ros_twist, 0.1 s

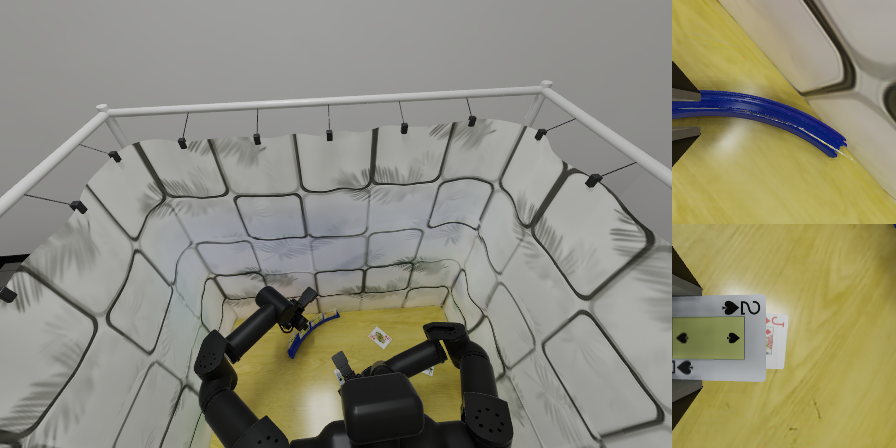R 266 29 68, 33 8 -94, 44 -89 8, 62. L 499 204 125, 20 -16 -97, -70 -71 -2, 20. Camera -64 75 1297, 70 -4 -72, -9 -100 -3

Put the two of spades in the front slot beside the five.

right_twist: {linear: {x: 0.045, y: -0.067, z: 0.055}, angular: {x: 0.11, y: -0.46, z: 0.05}}
right_gripper: {position: 0.058}
left_twist: {linear: {x: -0.082, y: -0.084, z: 0.058}, angular: {x: -0.49, y: 0.13, z: -0.13}}
left_gripper: {position: 0.028}
